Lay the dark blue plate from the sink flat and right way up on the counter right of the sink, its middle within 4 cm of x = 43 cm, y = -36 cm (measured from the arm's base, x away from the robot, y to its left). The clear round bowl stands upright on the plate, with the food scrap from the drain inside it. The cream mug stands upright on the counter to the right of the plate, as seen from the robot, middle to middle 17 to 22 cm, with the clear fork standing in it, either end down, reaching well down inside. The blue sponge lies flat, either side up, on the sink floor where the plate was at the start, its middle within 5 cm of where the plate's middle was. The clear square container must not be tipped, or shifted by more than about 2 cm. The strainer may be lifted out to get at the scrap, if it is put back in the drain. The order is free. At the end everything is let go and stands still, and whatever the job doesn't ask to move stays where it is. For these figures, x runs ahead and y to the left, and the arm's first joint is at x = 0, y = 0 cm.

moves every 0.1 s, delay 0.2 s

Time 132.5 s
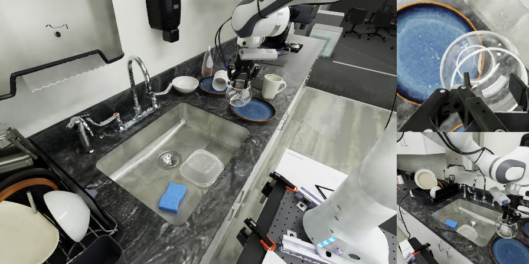C541 R556599442497600495401497485052e595490340

R535523508499500504535
R521530505499500503535
R513535507501500502535
R505532509501500502535
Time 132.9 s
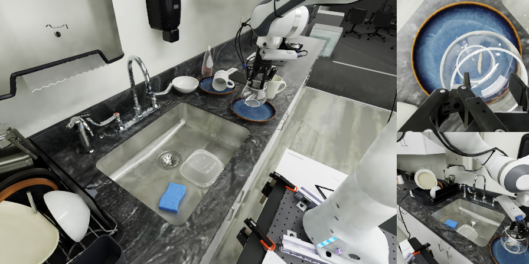C541 R572603444495600491401494485052e598490341

R500527509502501501535
R497518509502501502535
R496511509502501502535
R496506509502501502535
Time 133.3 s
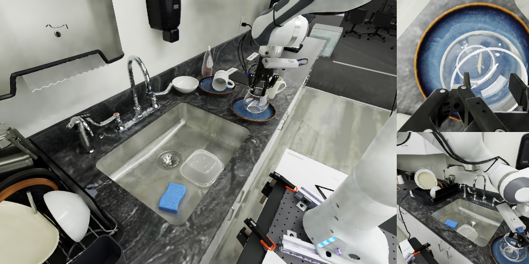C541 R574610444495599491401494484052e597491343

R497504509503501502535
R497504509503501502535
R497504509503501502535
R497504508502501502535
